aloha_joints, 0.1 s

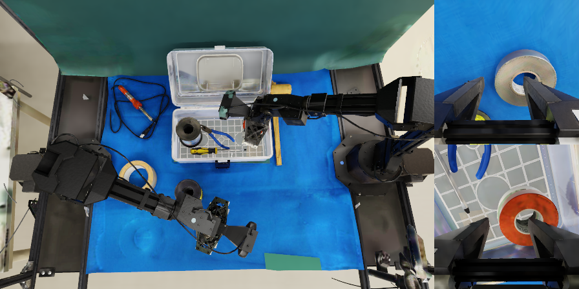R joints -17 11 23 1 49 0, 116 -96 61, 3 11 -99, 95 -30 0, 43. L joints -23 30 -2 -1 61 0, -181 32 34, -2 -2 -100, -93 37 1, 41. Camera -164 13 890, 27 0 -96, -1 -100 -1
[-0.393, 0.530, -0.038, -0.015, 1.057, -0.008, 0.65, -0.298, 0.200, 0.397, 0.014, 0.857, -0.006, 0.69]

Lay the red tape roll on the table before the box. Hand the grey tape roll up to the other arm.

[-0.393, 0.550, -0.019, -0.016, 1.047, -0.007, 0.67, -0.296, 0.234, 0.410, 0.015, 0.839, -0.005, 0.67]
